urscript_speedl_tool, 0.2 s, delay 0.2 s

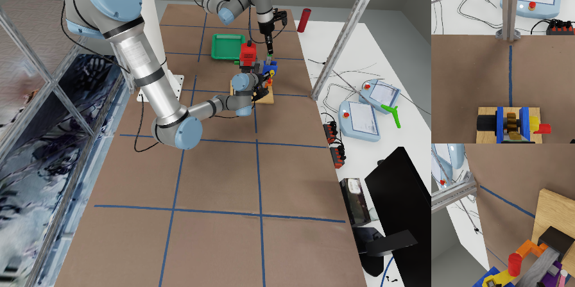R 282 812 992, 54 50 67, -71 71 4, 38. L 306 695 1095, 34 94 -2, -6 0 -100, 35. Camera 1005, 1 82 57, 100 -1 0

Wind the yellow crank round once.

speedl(in_tool([0.000, 0.001, 0.066, 0.00, 0.00, 0.00]), a=5) # right
rq_move(144) # right
speedl(in_tool([0.000, 0.000, 0.000, 0.01, 0.01, 0.00]), a=5) # left
rq_move(254) # left
